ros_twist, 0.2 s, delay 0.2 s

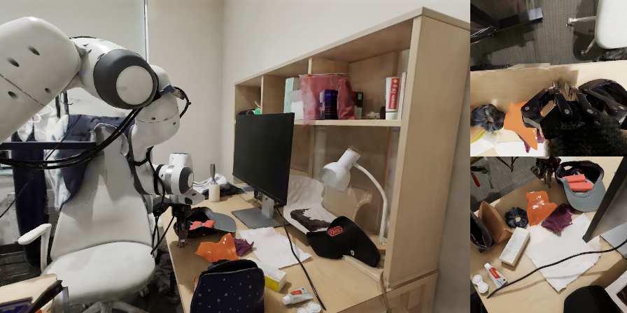R 514 309 13, 1 1 -100, 25 97 1, 24. Camera 226 -487 469, 55 83 -14, 84 -55 2

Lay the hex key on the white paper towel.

twist: {linear: {x: 0.008, y: 0.008, z: 0.000}, angular: {x: 0.02, y: -0.04, z: 0.00}}
gripper: {position: 0.022}
